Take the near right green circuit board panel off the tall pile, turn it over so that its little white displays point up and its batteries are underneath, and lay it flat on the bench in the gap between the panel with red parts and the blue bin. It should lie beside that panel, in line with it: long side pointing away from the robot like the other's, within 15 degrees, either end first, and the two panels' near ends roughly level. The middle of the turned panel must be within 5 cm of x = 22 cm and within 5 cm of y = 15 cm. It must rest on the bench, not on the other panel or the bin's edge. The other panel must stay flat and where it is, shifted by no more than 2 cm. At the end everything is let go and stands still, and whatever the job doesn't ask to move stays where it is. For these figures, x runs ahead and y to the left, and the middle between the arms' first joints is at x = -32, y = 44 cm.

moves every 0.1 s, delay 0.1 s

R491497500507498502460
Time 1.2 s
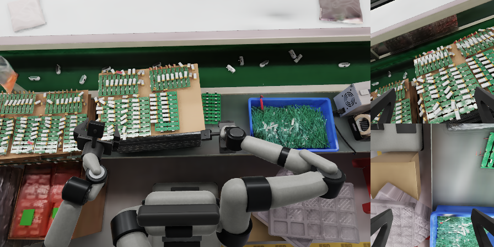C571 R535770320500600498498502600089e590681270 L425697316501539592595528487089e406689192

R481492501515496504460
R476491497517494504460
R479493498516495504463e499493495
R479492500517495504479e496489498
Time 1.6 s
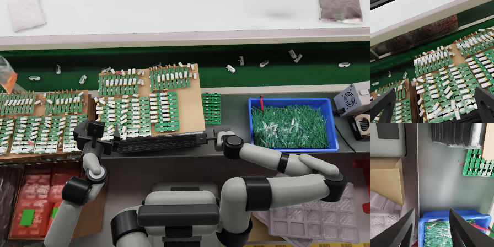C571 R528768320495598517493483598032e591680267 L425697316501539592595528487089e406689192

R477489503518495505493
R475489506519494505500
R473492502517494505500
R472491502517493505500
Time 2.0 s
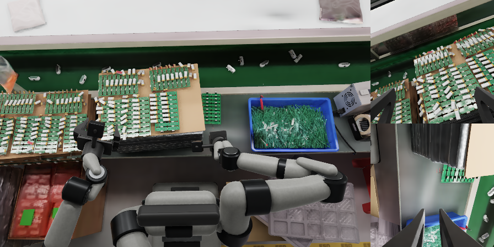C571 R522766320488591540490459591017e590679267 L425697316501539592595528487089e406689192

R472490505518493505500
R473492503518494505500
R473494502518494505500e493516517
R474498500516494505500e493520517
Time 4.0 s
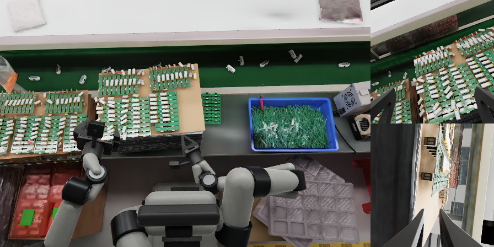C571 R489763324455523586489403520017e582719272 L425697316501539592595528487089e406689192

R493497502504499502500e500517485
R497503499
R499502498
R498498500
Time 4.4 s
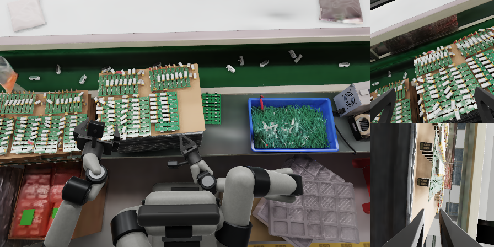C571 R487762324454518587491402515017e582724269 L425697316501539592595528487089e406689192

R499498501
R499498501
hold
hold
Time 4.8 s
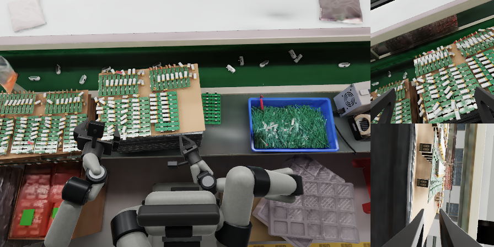C571 R487762324454518587491402515017e581724269 L425697316501539592595528487089e406689192

R495503505503502501500
R492508510505504502500
R490509514505504503500
R491505516505504503500e486528489
R493502517504502502500e491523487
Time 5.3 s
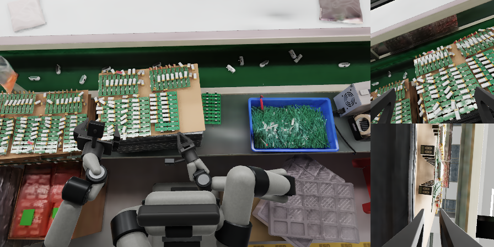C571 R484764329457511590494401509017e578730269 L425697316501539592595528487089e406689192

R494505511
R496505508
R498501508
R498502507e497510490
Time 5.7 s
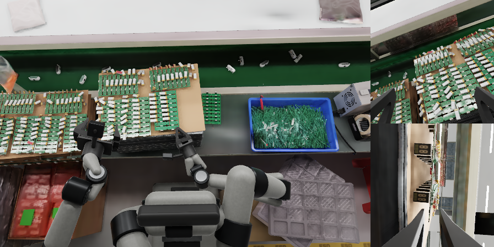C571 R483764334458508590496400507017e575736266 L425697316501539592595528487089e406689192

R499503507e497511488
R499502504
R497502501
R498501504
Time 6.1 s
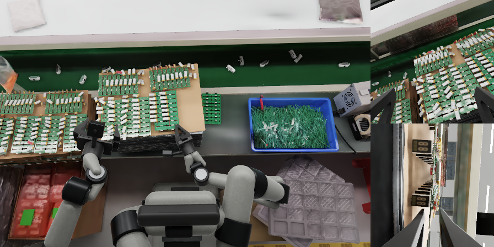C571 R482765336458508590496400507017e575738264 L425697316501539592595528487089e406689192

R499501506e497507493
R498500507e496509492
R498501502
R497500499
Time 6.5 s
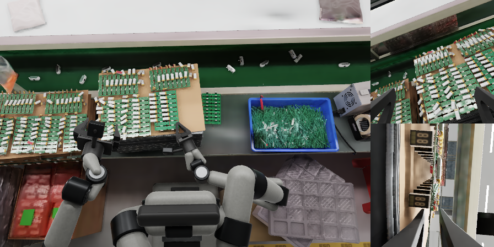C571 R483765339458509590495400507017e574740262 L425697316501539592595528487089e406689192

R497499499
R498499499
R498499500
R498499500
R498499499
hold
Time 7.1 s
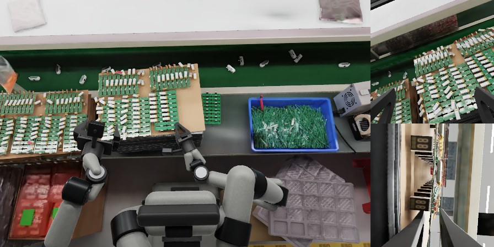C571 R482765339458509590495400507017e574740262 L425697316501539592595528487089e406689192

hold
R500499500500500501483
R500499500500500501483
R499493500504500502495
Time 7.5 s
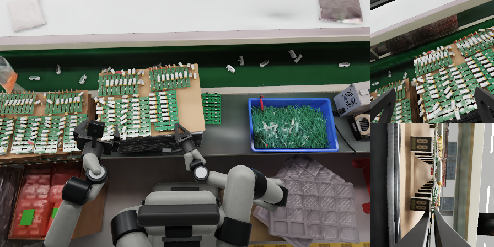C571 R482764339458508590496400507004e574741262 L425697316501539592595528487089e406689192

R500489500507500503500e497508490
R504470501506500503500e505499493
R509454501503501502500
R507462503503500500498
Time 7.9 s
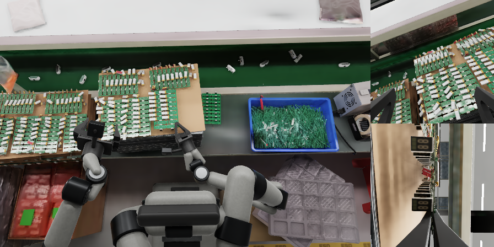C571 R482757338457502590500400503002e574741260 L425697316501539592595528487089e406689192

R506486503
R503501500
R502501500
hold
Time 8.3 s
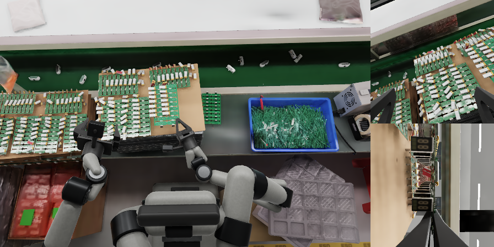C571 R483750339457500590500400501002e577738261 L425697316501539592595528487089e406689192

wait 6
R513497507499500507498
R525494515498499515498
R523494513499499512498
R520496508498498513498
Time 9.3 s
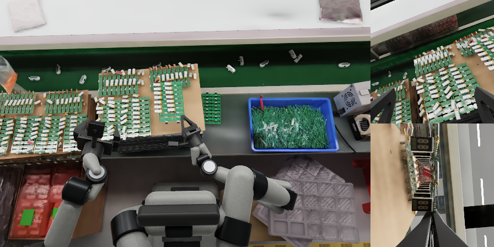C571 R490749344458497591510401502002e580737259 L425697316501539592595528487089e406689192

R522496510497497519498e507503482
R531495515497499520498e502512473
R527498510496499521498
R523505506495498522498
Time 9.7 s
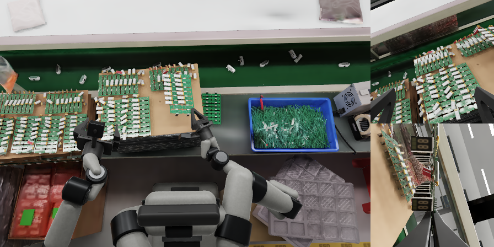C571 R500747350457490590533406506002e582738252 L425697316501539592595528487089e406689192

R524503509496499521498e489519475
R525503510496500521498
R522506509495499522498
R523506509495499521498e486515486
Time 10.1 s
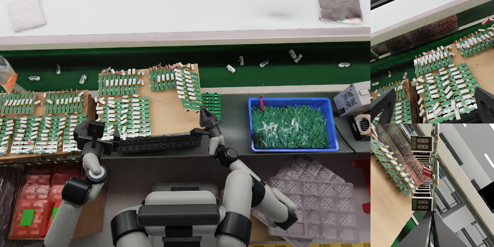C571 R510749354458485590558420514002e580743244 L425697316501539592595528487089e406689192

R524504510496500521498e482518486
R520508508495500522498
R520510508495501521498
R520508508496501521498e477517490
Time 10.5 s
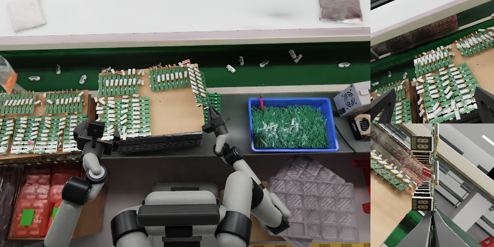C571 R518752357463481591578441519002e574749240 L425697316501539592595528487089e406689192

R519507508496501521498e471521488
R517511506495502522498
R516513506495502521498
R517512507496503521498e472515494
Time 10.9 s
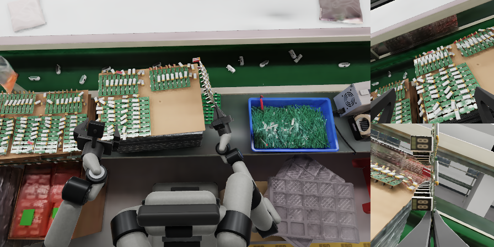C571 R525758360470479593592467522002e566755237 L425697316501539592595528487089e406689192

R516511507497503521498e467517493
R514513505496504522498
R514516504495504521498
R513515504496504520498
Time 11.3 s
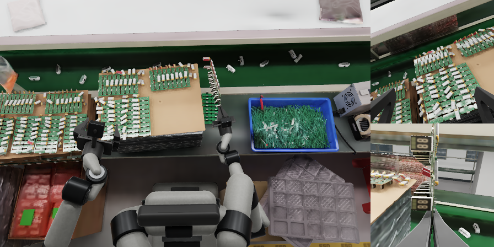C571 R530764363480480596598495520002e557759235 L425697316501539592595528487089e406689192

R511516504496504520498e476509499
R509517504496504521498e474509499
R510519504496505521498
R510521504495505520498
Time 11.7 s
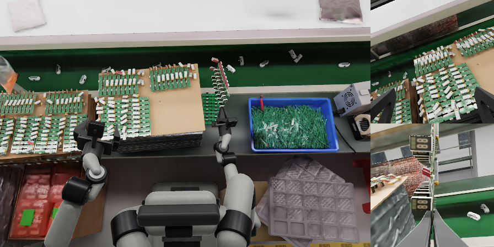C571 R534771365490483598596523514002e549762234 L425697316501539592595528487089e406689192

R508520503495505520498
R506520503496506520498
R505521503496506520498
R503522502496506521498
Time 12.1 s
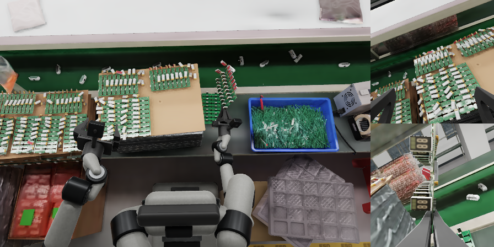C571 R537780366501490599588548504002e543764236 L425697316501539592595528487089e406689192

R503521502496506520498
R502522502496506520498
R501522501496507520498
R501522501496507520498
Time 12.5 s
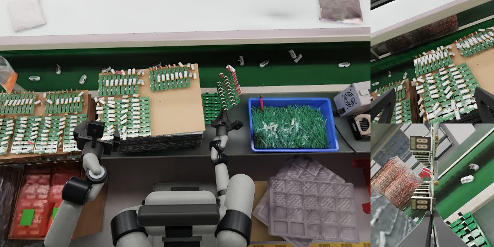C571 R538790367511499599572569493002e536765237 L425697316501539592595528487089e406689192

R501522501496508520498
R502522501496508520498
R503522501496508520498
R502512501498505512498e491500505 Le500500500
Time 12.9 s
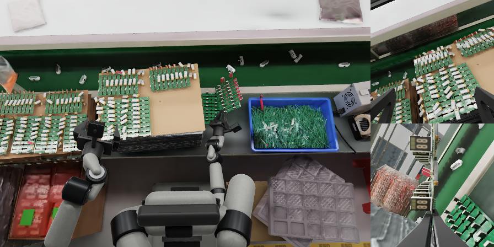C571 R537799367518509598550585483002e529765239 L425697316501539592595528487089e406689192

R505512500497507512498
R504509500498505509498e497500504 Le500500500
R503512500498506512498
R503508501499504508498e501500505 Le500500500
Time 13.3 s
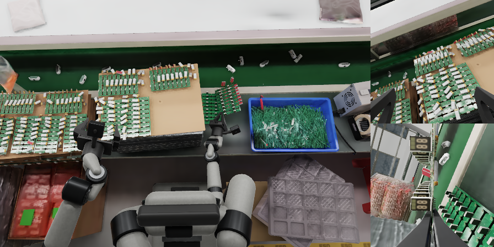C571 R538804366523517596535590475002e526765240 L425697316501539592595528487089e406689192

R503509502499506511498
R505504502500505508498e501500506 Le500500500
R503510502499507512498
R503506502499505508498e501500506 Le500500500
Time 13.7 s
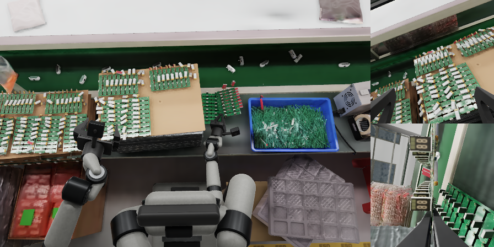C571 R538809366526523594522593471002e526765242 L425697316501539592595528487089e406689192

R502502502499503504498e508500504 Le500500500
R504504502500505508498
R503504502500504508498e502500505 Le500500500
R503510500498506511498
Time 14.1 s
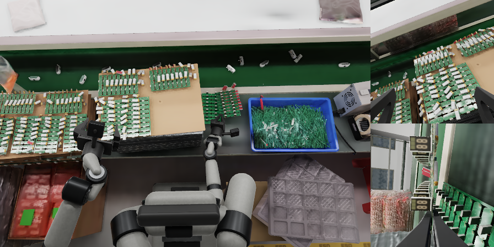C571 R538811367528527592511594469002e526765244 L425697316501539592595528487089e406689192

R509512501499507508498
R510513502500506504498
R512513500500505501498
R512513498499505501498
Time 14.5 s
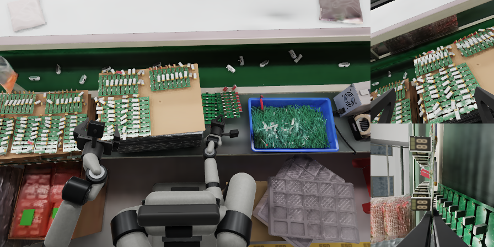C571 R539815367530530591503595468002e525765246 L425697316501539592595528487089e406689192

R510511498499504501497
R510510497499504501497
R510509496498504501497e504500502 Le500500500
R511509495498504501497
